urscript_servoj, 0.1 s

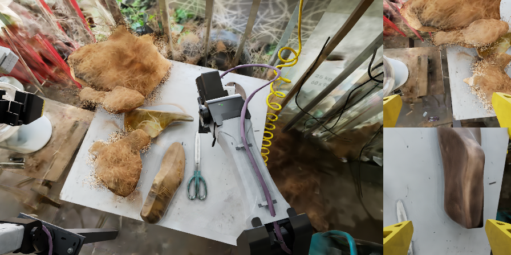R joints 33 131 122 -66 16 17, 449 -76 110, 35 -10 -93, 19 -96 18, 74. L joints 12 77 97 -81 6 10, 282 353 308, 49 0 -87, 0 -100 0, 94. Camera 158 -73 762, 36 12 -93, 31 -95 0
servoj([0.5694, 2.2920, 2.1238, -1.1484, 0.2786, 0.3049]) # right
rq_move(54) # right
servoj([0.2145, 1.3486, 1.6991, -1.4203, 0.1089, 0.1826]) # left
rq_move(0) # left

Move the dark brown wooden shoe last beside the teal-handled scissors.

servoj([0.5229, 2.3366, 2.2041, -1.1536, 0.2301, 0.2209]) # right
rq_move(53) # right
